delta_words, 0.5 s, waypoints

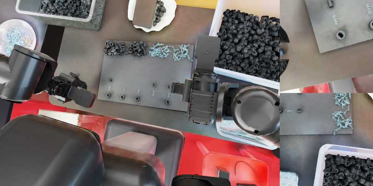R 61 670 80, 2 98 20, 99 0 -13, 94. L -357 799 92, 0 100 0, -42 0 -91, 25. Camera 850, -16 98 10, 99 16 0

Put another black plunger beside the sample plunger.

R right 0 tipaway 0 L left 75 down 6 away 6 cw 11 open 1
